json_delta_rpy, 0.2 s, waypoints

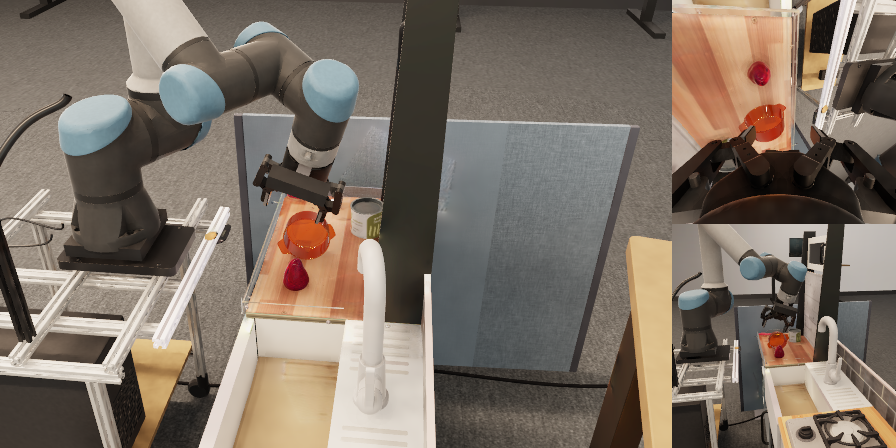R 322 -6 109, -27 35 -90, -95 4 31, 85. Camera 490 -933 668, -9 84 -53, 99 10 0

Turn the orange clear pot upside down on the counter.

{"arm": {"position": {"x": 6.9, "y": 25.6, "z": 20.5}, "rotation": {"roll": -24.0, "pitch": -4.2, "yaw": 6.6}}}
